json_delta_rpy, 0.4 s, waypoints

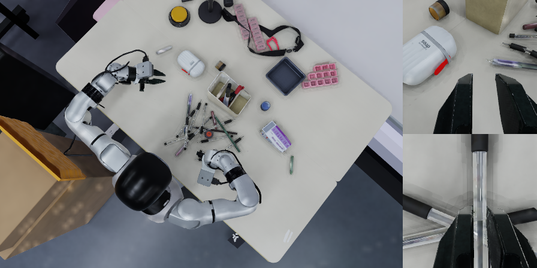R 172 -97 20, -12 -5 -99, -37 93 0, 9. L 300 226 133, 55 -66 -51, -77 -64 1, 17. Camera 138 -98 1328, 8 8 -99, 63 -77 -1

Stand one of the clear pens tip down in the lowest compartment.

{"right": {"position": {"x": -0.6, "y": 0.7, "z": 8.6}, "rotation": {"roll": 0.1, "pitch": 0.0, "yaw": 0.5}, "grip": 0.00}, "left": {"position": {"x": 0.2, "y": 0.0, "z": 0.0}, "rotation": {"roll": 0.0, "pitch": 0.0, "yaw": 0.1}, "grip": 0.20}}
